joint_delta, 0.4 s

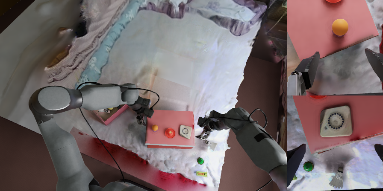R joints 52 49 -105 85 54 -17 -55, 505 -162 256, -1 31 -95, 100 5 0, 99. L joints -64 -52 117 -101 -66 17 41, 447 138 258, 0 -31 -95, -100 0 0, 68. Camera 120 29 1289, 41 17 -90, 38 -93 0

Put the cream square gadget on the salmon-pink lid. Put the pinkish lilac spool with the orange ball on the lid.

done
